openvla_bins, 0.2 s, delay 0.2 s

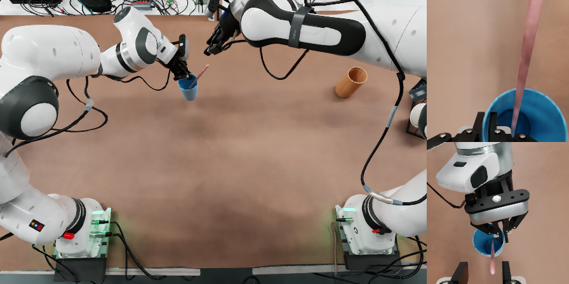R -14 -308 849, -52 24 82, 21 -90 39, 38. L -97 -266 1052, 50 32 81, 0 93 -36, 8. Camera 1048, -1 -34 -94

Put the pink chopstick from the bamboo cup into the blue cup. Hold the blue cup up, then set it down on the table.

133 129 124 128 128 128 107 128 132 137 128 128 128 0
